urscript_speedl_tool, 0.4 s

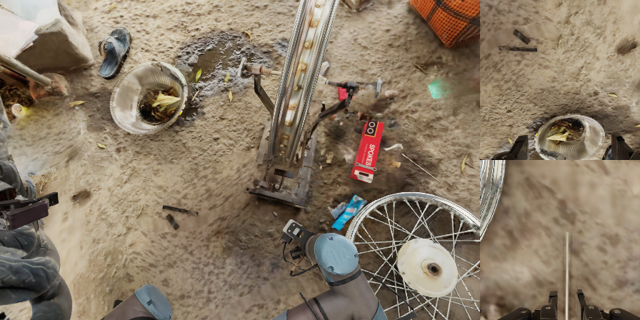R 157 810 -48, 0 100 -1, -93 0 -36, 22. L -442 424 68, 4 88 47, -99 -2 12, 87. Camera 845, -7 95 29, 100 8 0

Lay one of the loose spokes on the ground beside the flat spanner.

speedl(in_tool([0.002, 0.001, 0.017, 0.00, 0.00, 0.00]), a=5) # right
rq_move(195) # right
speedl(in_tool([0.000, 0.000, 0.000, 0.00, 0.00, 0.00]), a=5) # left
rq_move(2) # left
